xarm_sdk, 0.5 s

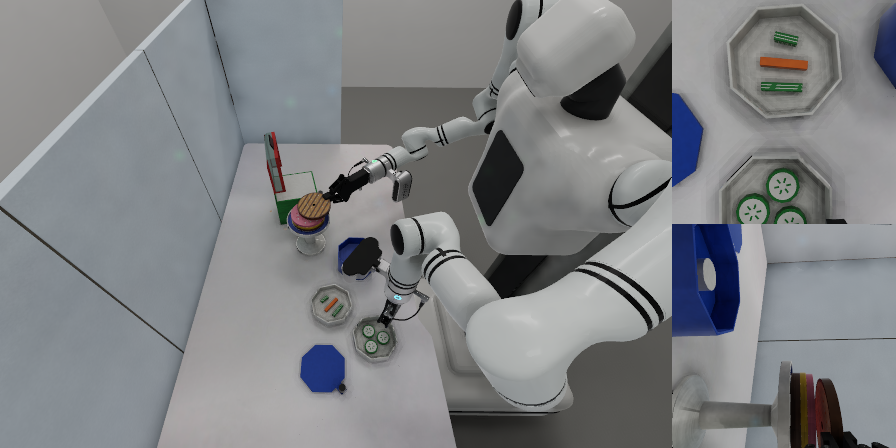R 403 -133 153, 80 59 -8, 6 5 100, 9. L 252 152 45, 0 0 -100, -58 -81 0, 0. Camera 375 431 730, 0 -64 -77, -100 -1 0
right.set_servo_cartesian([403.2, -133.4, 152.9, 94.8, 0.3, 126.4])
right.set_gripper_position(121)
left.set_servo_cartesian([252.1, 152.2, 44.6, 179.8, 0.1, -35.5])
left.set_gripper_position(0)

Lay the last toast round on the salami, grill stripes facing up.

right.set_servo_cartesian([403.4, -131.0, 151.1, 94.3, 0.2, 126.7])
right.set_gripper_position(0)
